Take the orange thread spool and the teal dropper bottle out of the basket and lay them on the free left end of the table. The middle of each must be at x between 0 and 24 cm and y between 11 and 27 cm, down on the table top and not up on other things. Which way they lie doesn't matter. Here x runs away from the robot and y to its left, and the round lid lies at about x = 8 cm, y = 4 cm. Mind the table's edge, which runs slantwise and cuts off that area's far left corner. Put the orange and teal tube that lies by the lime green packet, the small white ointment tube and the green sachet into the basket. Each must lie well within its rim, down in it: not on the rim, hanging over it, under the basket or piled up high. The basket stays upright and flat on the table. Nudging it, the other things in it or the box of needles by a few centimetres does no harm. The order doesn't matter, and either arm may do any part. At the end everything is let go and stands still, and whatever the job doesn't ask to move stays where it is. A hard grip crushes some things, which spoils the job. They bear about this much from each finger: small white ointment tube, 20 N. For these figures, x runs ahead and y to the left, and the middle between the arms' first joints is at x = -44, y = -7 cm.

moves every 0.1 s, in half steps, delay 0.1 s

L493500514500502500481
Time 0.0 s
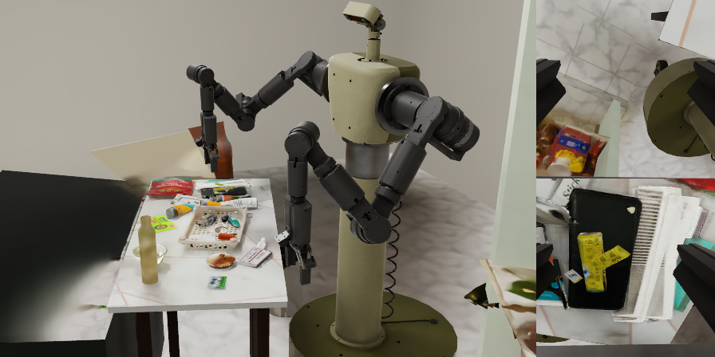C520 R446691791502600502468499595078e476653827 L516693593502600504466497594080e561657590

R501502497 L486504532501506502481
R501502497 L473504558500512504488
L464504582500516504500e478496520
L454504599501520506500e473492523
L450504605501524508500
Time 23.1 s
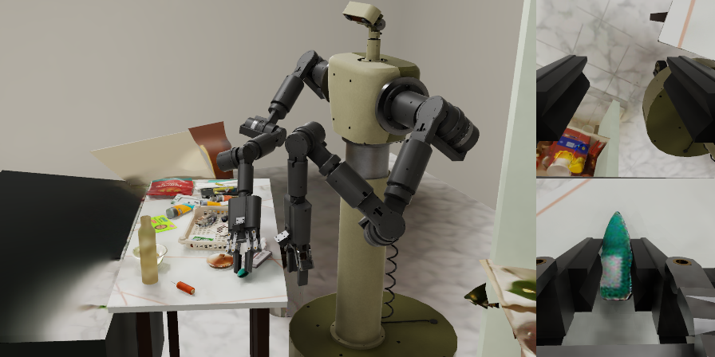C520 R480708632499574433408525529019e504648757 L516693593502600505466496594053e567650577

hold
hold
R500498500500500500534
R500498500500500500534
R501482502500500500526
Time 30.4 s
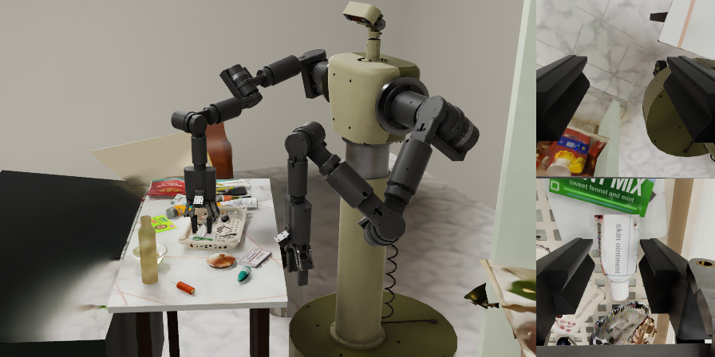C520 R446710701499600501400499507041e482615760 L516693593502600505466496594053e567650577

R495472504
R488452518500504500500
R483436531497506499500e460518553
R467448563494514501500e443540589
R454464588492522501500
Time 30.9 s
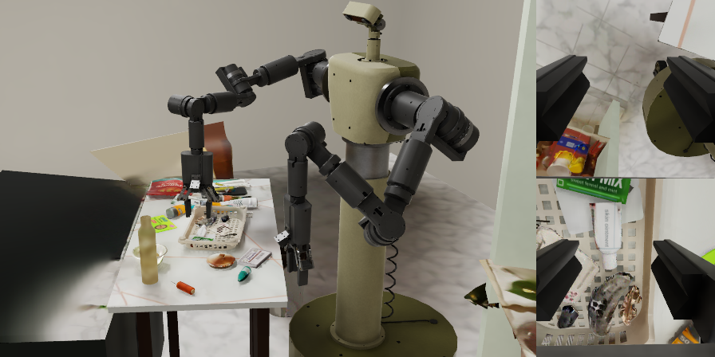C520 R442698706498600498401498512052e476616769 L516693593502600505466496594053e567650577

R450474599492522501500
R453478595492524501500
R457480596492524501500
R457482596491524500500
R466496585493520499500
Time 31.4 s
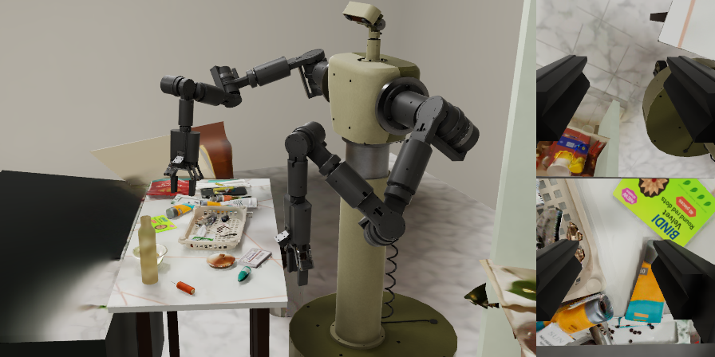C520 R426689731492599490407497537052e465624798 L516693593502600505466496594053e567650577

R471510574493518499500
R484518549495510498500
R495522528497504497500
R509516509e504512509
R513510499e503508497
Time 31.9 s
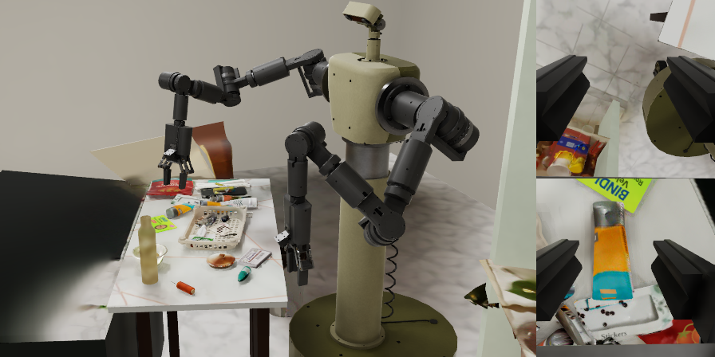C520 R418690747489598485413498550052e463627814 L516693593502600505466496594053e567650577

R515508494
R516508493
R517508495
R515508495
R509504496
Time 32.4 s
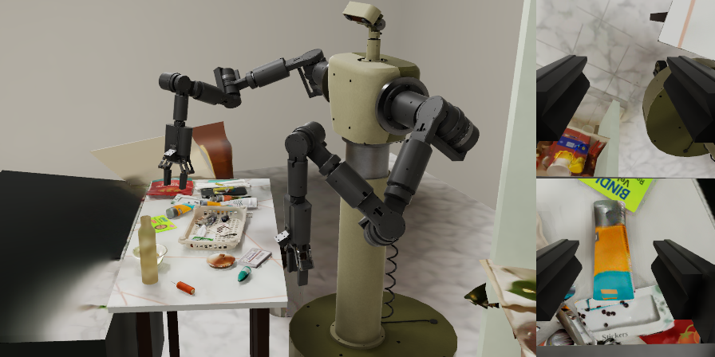C520 R419691746490598485413498549052e464628814 L516693593502600505466496594053e567650577

R505502498
R504502498
hold
hold
hold
R502514499505500498513
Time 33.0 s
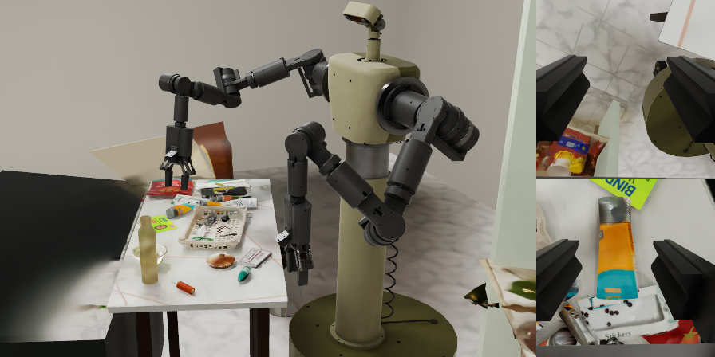C520 R420691746491598485413499548052e464628813 L516693593502600505466496594053e567650577

R501530497511500495513
R502556495517500490509
R502576495525500487500
R504568494516498491500
R502554495
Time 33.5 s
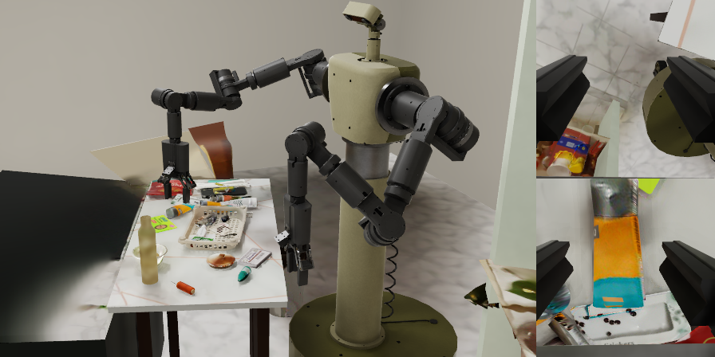C520 R420705745499600499412500548063e465627801 L516693593502600505466496594053e567650577

R500540500
R501530502
R500514500
hold
hold
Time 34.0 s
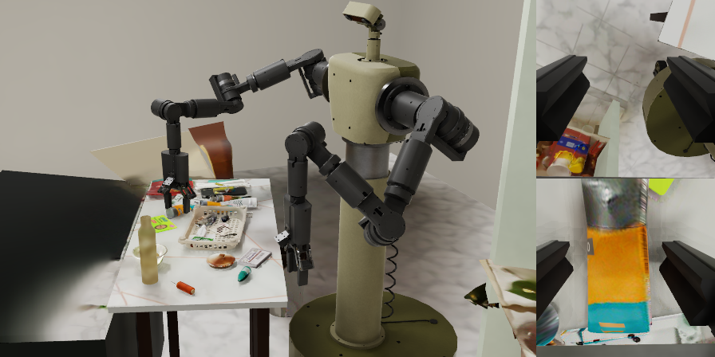C520 R420712745500600500412500548063e466629798 L516693593502600505466496594053e567650577

hold
hold
R500500500502500499479
R500500500502500499479
R500500500500500500486
R500500500500500500495
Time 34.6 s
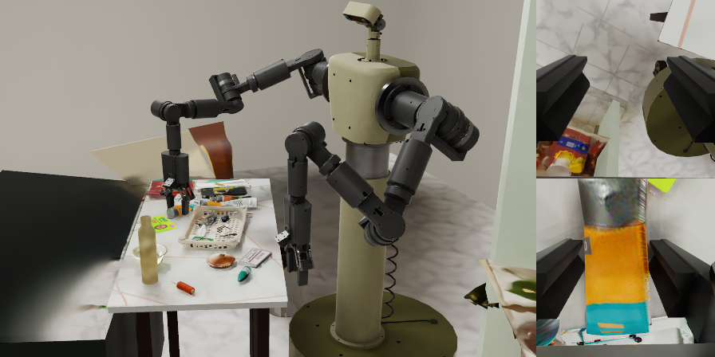C520 R420713745500600501412500547047e466629797 L516693593502600505466496594053e567650577

R500502500500500500495
R500500500500500500495
R493496490500500500505
R488492477
R487472475
R489454481
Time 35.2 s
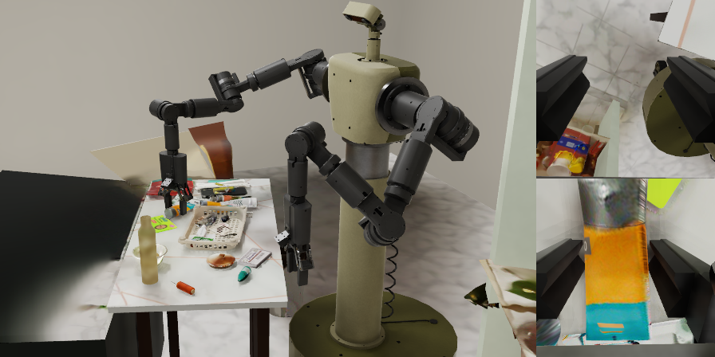C520 R419711743500600501412500548047e466626794 L516693593502600505466496594053e567650577

R493452488
R498456495
R499476498
R500494500
hold
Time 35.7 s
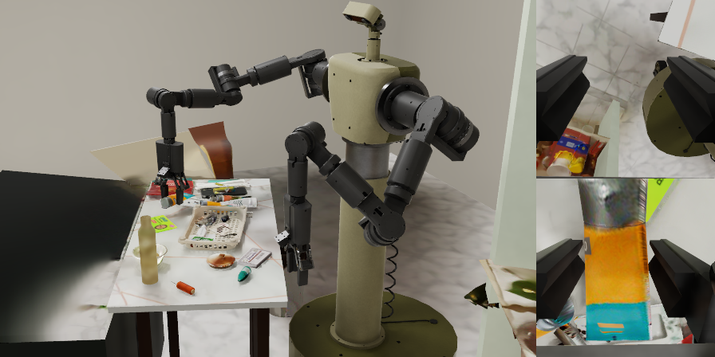C520 R417701740499600501412499547047e466620790 L516693593502600505466496594053e567650577

hold
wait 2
R510498489
R520496480500496500500
R540490462500488500500
R557484446500484500500
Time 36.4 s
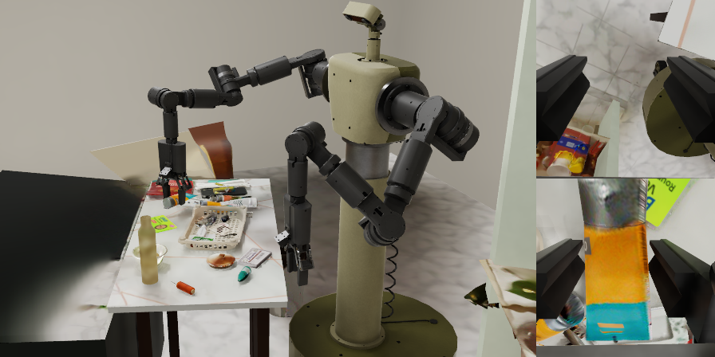C520 R420700737499600500411499545047e466621789 L516693593502600505466496594053e567650577

R571488434500480500500
R580492428500478500500
R583496422500476500500
R583500422500476500500
R584504423500478500500
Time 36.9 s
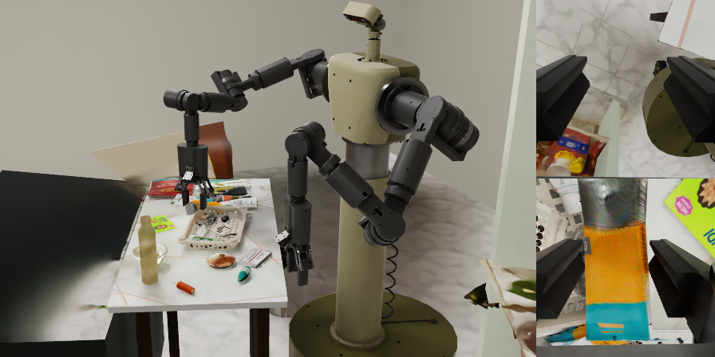C520 R440698718499600500404499527047e471623780 L516693593502600505466496594053e567650577

R582506424500478500500
R577516427500478500500
R576526429500480500500
R547540457500488500500
R521550482
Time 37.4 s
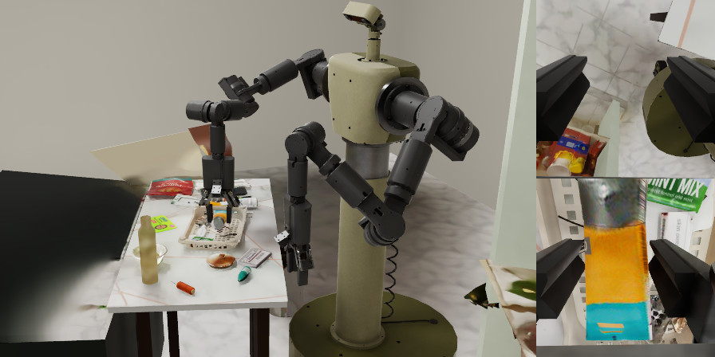C520 R461703699499600500400499509047e480625766 L516693593502600505466496594053e567650577

R504540498
R502528499
R500514500
hold
hold
